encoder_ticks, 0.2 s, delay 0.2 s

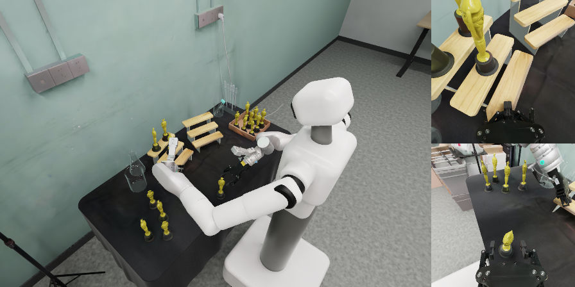R joints 17 29 -53 -119 27 45 8, 325 104 118, 35 77 -53, 91 -41 0, 53. L joints -48 34 45 -61 -23 32 -47, 605 172 76, 44 -56 -70, -79 -61 -1, 0. Camera -118 752 1115, 45 -57 -69, -78 -62 0
2237,2374,1442,697,2355,2564,2134,53,1506,2440,2558,1349,1786,2410,1518,0

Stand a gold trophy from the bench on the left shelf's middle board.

2266,2318,1409,776,2335,2541,2136,39,1513,2440,2558,1351,1786,2405,1521,0
